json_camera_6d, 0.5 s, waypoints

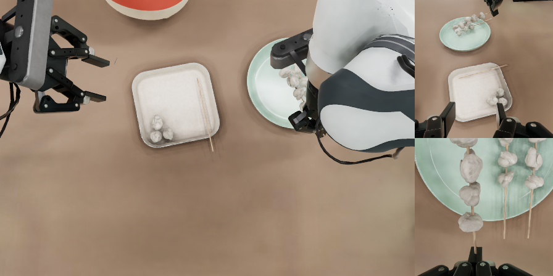R 199 -14 806, 8 45 89, 90 -42 13, 3. L -167 -89 703, 67 17 73, -5 98 -18, 52. Camera 858, 5 -19 -98
{"right": {"position": [0.199, -0.014, 0.806], "rotation": [-0.431, -0.791, 0.435, 0.899, -0.419, 0.130], "gripper": 0.003}, "left": {"position": [-0.167, -0.089, 0.703], "rotation": [0.744, -0.087, -0.663, -0.047, 0.982, -0.182], "gripper": 0.052}}

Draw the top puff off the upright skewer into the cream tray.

{"right": {"position": [0.191, -0.019, 0.802], "rotation": [-0.516, -0.764, 0.388, 0.854, -0.497, 0.157], "gripper": 0.000}, "left": {"position": [-0.168, -0.089, 0.703], "rotation": [0.739, -0.089, -0.668, -0.048, 0.982, -0.183], "gripper": 0.052}}
